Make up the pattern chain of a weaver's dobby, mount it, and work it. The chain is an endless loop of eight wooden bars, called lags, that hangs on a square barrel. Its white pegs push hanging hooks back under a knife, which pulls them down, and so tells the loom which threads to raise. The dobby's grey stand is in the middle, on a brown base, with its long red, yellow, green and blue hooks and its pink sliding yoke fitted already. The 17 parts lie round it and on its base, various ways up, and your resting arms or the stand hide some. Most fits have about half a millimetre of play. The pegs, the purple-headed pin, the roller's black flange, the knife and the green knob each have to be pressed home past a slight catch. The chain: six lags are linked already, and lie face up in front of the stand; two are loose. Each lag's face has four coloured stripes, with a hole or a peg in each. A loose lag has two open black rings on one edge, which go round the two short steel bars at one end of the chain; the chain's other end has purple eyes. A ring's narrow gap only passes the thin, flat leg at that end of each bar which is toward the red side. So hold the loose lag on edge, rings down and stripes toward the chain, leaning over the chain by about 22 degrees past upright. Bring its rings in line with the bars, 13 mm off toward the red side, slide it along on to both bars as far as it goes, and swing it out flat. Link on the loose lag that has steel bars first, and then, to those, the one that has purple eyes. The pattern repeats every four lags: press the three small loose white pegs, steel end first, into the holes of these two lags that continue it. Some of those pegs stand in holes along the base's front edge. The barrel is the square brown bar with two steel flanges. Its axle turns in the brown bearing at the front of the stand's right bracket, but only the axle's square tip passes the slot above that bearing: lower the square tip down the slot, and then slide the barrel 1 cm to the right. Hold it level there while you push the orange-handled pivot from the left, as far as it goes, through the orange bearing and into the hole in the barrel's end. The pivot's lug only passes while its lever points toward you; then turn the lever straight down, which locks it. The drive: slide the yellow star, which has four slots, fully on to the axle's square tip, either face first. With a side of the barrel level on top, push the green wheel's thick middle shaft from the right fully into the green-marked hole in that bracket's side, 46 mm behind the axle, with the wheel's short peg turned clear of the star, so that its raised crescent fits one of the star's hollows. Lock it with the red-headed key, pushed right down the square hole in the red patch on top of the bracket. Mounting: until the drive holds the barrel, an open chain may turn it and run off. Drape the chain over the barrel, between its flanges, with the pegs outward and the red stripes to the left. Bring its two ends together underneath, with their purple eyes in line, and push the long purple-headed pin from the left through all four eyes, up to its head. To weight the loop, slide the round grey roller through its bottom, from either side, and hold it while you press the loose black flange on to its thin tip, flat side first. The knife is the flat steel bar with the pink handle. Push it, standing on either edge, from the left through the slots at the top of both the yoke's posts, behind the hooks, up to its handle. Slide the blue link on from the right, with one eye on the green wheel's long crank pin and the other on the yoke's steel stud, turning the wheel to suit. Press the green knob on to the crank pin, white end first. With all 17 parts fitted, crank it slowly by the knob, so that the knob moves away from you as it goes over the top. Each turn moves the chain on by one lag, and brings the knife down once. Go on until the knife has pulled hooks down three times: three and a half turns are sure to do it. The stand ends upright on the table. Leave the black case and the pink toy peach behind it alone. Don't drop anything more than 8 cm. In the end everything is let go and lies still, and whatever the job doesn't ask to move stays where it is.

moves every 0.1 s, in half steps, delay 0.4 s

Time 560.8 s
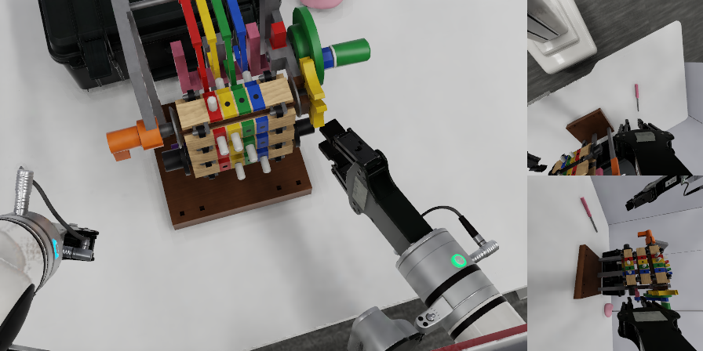C570 R517659324445517582496402517030e602611250 L451658298486593534402482509026e436603231

R522480496488492499500 L495506496498484493500
R521478498488492499500 L496504499500484494500
R519480497485492500500 L496504499499484496500
R518482497487492501500 L495506496497484495500
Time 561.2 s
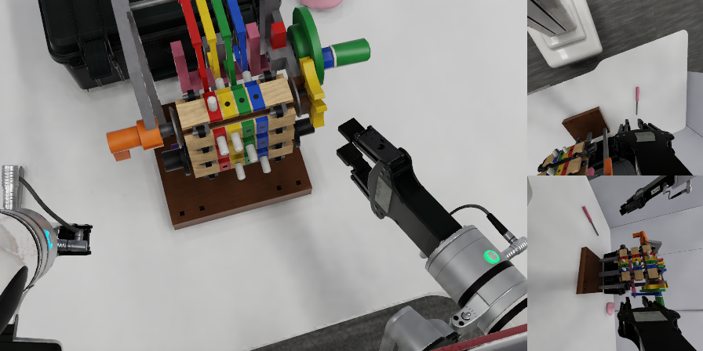C570 R521656322443522579495403524035e611607248 L450658297486594532401486498026e436603232

R515480498487490501500 L496504499498484493500
R513476499487488501500e537468508 L494504498500484494500
R512472503489488501500e537466515 L496504499500484494500
R512476501489488501500 L494506498498482493500e496496505
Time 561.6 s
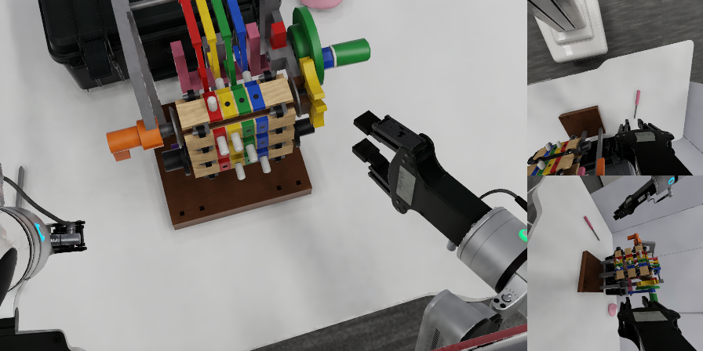C570 R524651321438529573493406532035e620601249 L448659297486595529401490487026e438604232

R508480500491490502500 L496504499497486495500e494494507
R508478502491488502500 L494502500499488496500
R506474502489486501500 L494504500499484496500
R509470505491486502500 L492506498498482493500
